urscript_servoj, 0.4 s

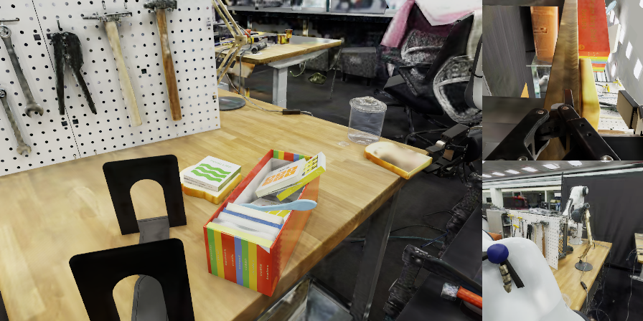R joints -44 79 -25 -84 65 63 -88, 322 -247 14, 33 94 -5, 1 5 100, 50. Camera 125 516 393, 66 -57 -49, -67 -74 -3
servoj([-0.7728, 1.3831, -0.4373, -1.4656, 1.1396, 1.1020, -1.5280])
rq_move(110)

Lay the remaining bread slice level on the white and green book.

servoj([-0.7519, 1.3443, -0.4425, -1.5289, 1.1454, 1.1282, -1.5338])
